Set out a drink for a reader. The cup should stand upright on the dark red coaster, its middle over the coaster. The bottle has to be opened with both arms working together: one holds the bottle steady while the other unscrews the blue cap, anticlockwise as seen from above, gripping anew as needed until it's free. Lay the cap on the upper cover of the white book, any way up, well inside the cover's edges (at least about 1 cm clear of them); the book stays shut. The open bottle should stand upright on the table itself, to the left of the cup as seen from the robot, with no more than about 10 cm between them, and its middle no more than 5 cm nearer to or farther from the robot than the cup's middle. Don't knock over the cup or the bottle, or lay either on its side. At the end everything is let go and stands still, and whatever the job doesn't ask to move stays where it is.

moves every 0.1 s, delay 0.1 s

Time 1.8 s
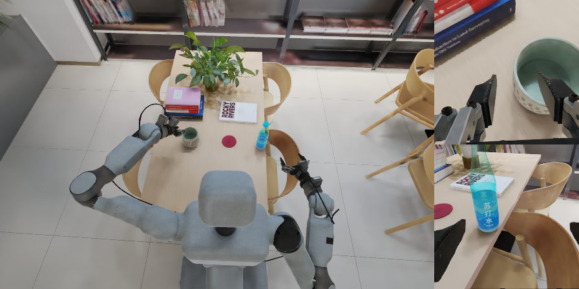C559 R593779399471527592596506529101e597787240 L447793446531576557581510442041e373722329

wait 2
L502509503
L504518505
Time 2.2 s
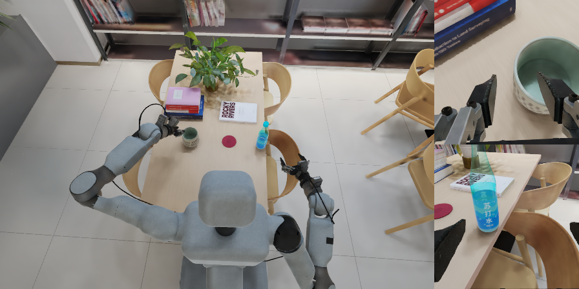C559 R593779399471527592596506529101e597787240 L447794447531576557581510442041e373722330

L505527508
L506529511
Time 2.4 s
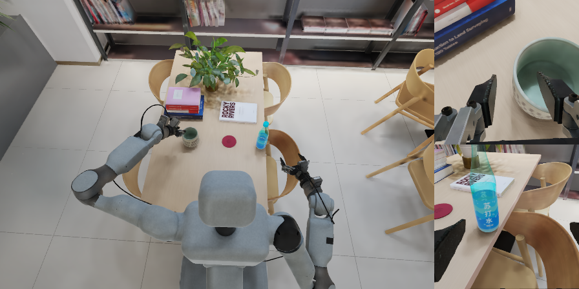C559 R593779399471527592596506529101e597787240 L448796448531576557581510442041e374722331

L506525511e509496519
L505520510e509494517
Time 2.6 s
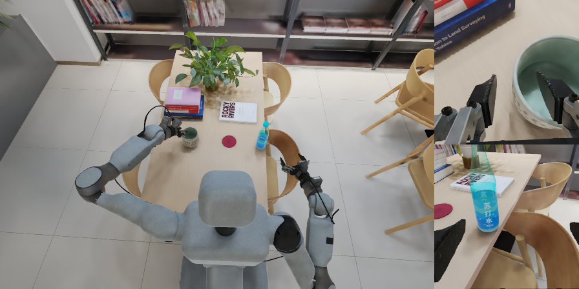C559 R593779399471527592596506529101e597787240 L450803451532576557581510442041e376723335

L501510507500499501460
L499503502500499500460
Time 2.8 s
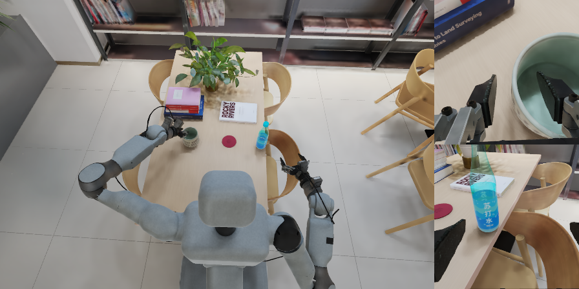C559 R593779399471527592596506529101e597787240 L451806453531576557581510442034e377722338

L499501500500500500472
L499501499500500500492
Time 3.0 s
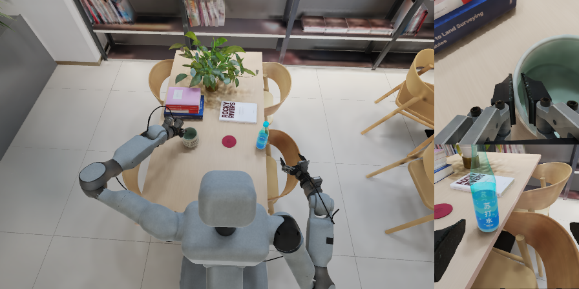C559 R593779399471527592596506529101e597787240 L451806453531576557581510442009e378722339

L499501499500500500492
L499501499500500500492
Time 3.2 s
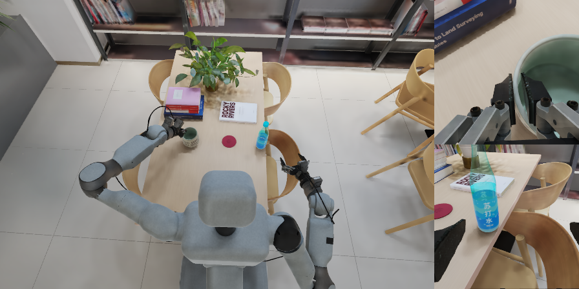C559 R593779399471527592596506529101e597787240 L451806453531576557581511442009e378722339

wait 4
L504491500
L509481500
L531475501
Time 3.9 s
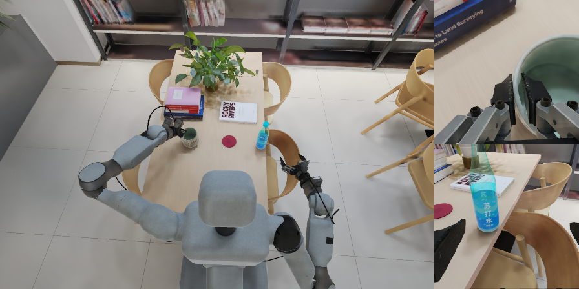C559 R593779399471527592596506529101e597787240 L451806452530577556581510442009e378722339

L551472503
L569482500e522488533
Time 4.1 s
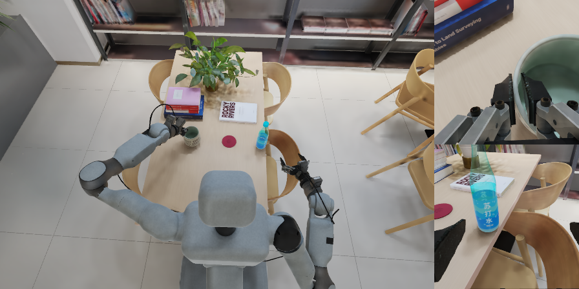C559 R593779399471527592596506529101e597787240 L456802452529577556582510443009e379720341

L572490500e528488539
L572494499
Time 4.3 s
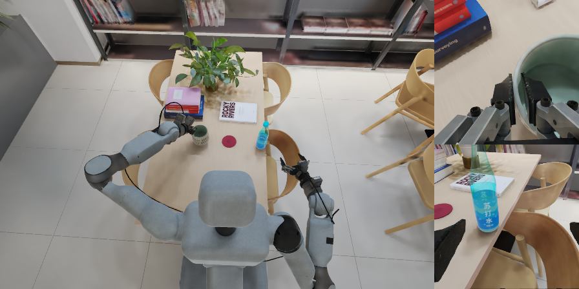C559 R593779399471527592596506529101e597787240 L470800452530577557582510443009e384719348

L571495499
L570495499
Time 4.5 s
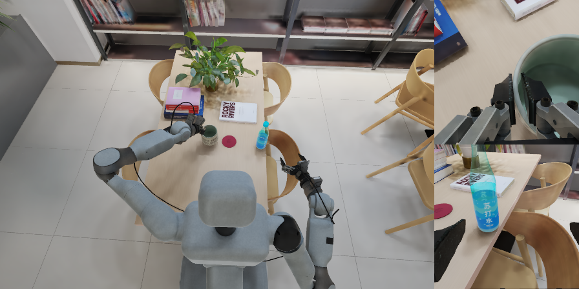C559 R593779399471527592596506529101e597787240 L480800452530577557581511443009e389717354

L567496500
L549503502
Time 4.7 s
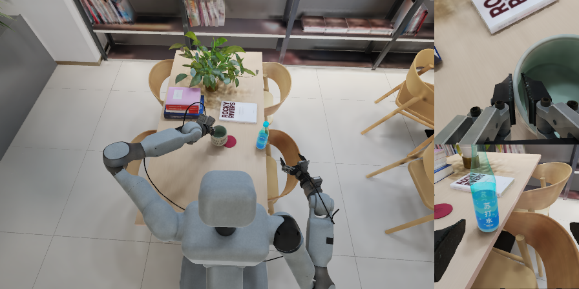C559 R593779399471527592596506529101e597787240 L494800451530577556581511442009e397717362

L535511502e527498519
L516515502e517497511
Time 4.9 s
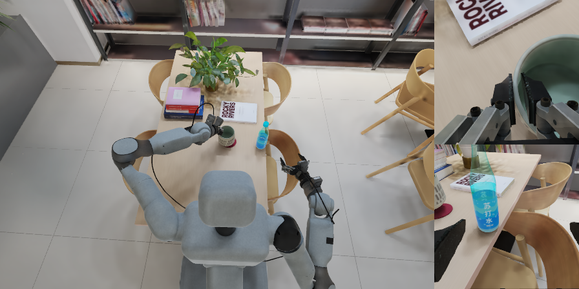C559 R593779399471527592596506529101e597787240 L505800450531577556580511442009e404718367

L506513502
L500504504
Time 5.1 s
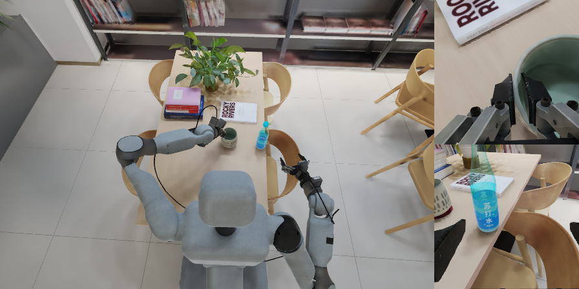C559 R593779399471527592596506529101e597787240 L509805450531577556581510442009e407718370

L502500503
L502500502
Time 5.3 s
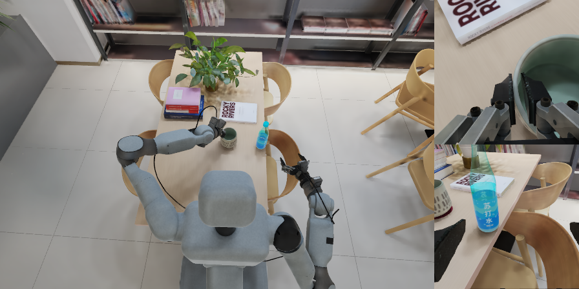C559 R593779399471527592596506529101e597787240 L509806450531577557581511442009e408718370

L502499502
L502499502
L502499502
L502499502
L502499502
L502499502
L502499502
L502499502
L502500502
L502500502
L502499502500500500522
L502499502500500500522
L501499501500500500517
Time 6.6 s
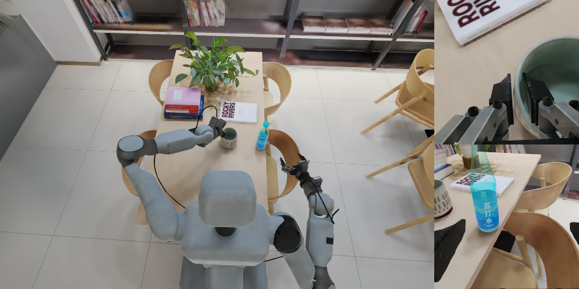C559 R593779399471527592596506529101e597787240 L509806451531576557581511442018e408718370

L501499499500500500505
L497490493e497485496
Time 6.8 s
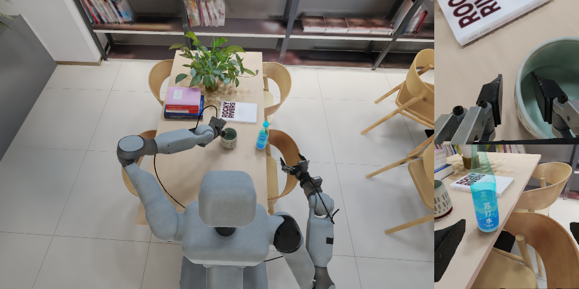C559 R593779399471527592596506529101e597787240 L509806451531576557581511442029e408718370

L493481486e491479491
L497470478503502498510
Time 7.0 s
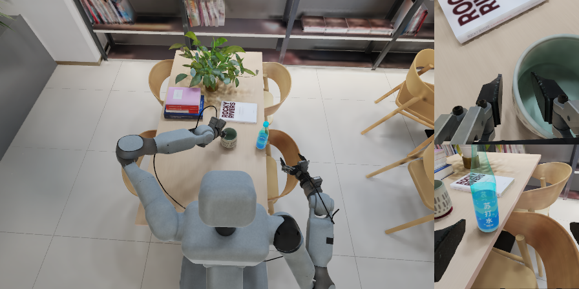C559 R593779399471527592596506529101e597787240 L509804449531577556581510442029e407715369

L503466471504505497509
L532476466508512493534
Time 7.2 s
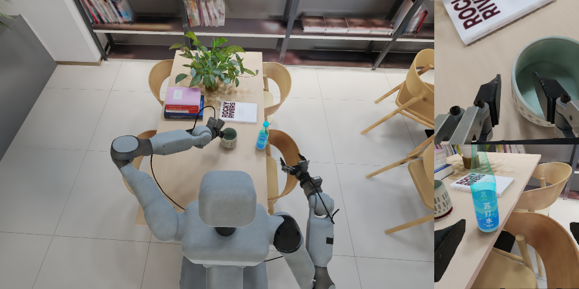C559 R593779399471527592596506529101e597787240 L508798445533575558580510441034e404712367

L557484467513517488530
L566501463512519486539
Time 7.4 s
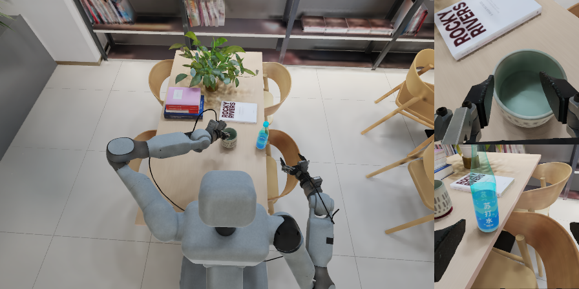C559 R593779399471527592596506529101e597787240 L516792440543567561575511435054e401713365

L565508467511518486525e508539510
L558513473509516487525e512543511
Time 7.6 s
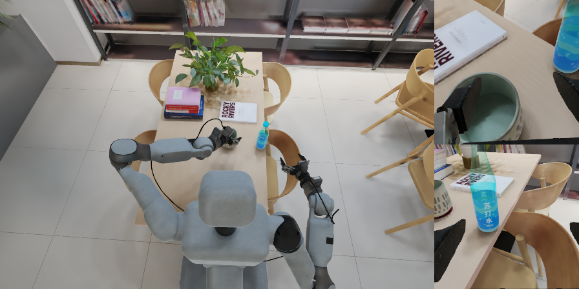C559 R593779399471527592596506529101e597787240 L530791434558555560566510426077e403718367

L552512479506514487514
L535510489504509491512
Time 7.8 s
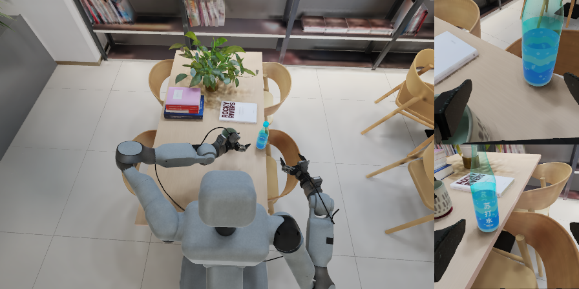C559 R593779399471527592596506529101e597787240 L540793430568547557560510420088e404725368

L523509494503506494506
L511505498502503497500
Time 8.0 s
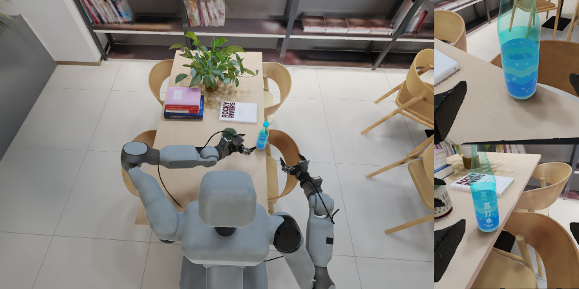C559 R593779399471527592596506529101e597787240 L550795427576539552553508416098e408731371

L502504500e500507500
Le498505499
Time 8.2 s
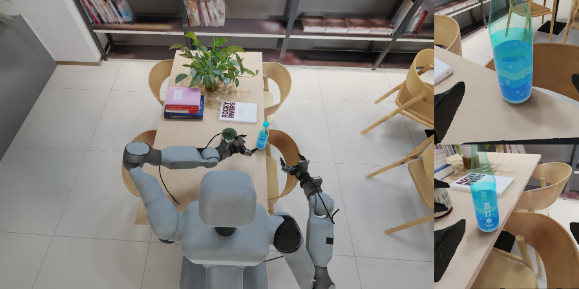C559 R593779399471527592596506529101e597787240 L552796426578537551552508415100e409732371

hold
hold
